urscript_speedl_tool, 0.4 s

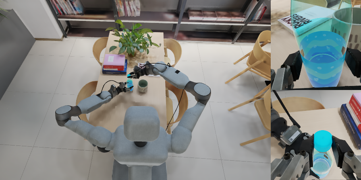R -74 1047 770, -80 57 17, 21 0 98, 29. L -61 1196 779, 68 37 63, 67 1 -74, 58. Camera 1271, -1 86 51, 100 2 0

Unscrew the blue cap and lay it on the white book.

speedl(in_tool([0.010, -0.003, -0.007, 0.52, 0.00, -0.37]), a=5) # right
rq_move(255) # right
speedl(in_tool([0.000, 0.000, 0.000, 0.00, 0.00, -0.01]), a=5) # left
rq_move(211) # left
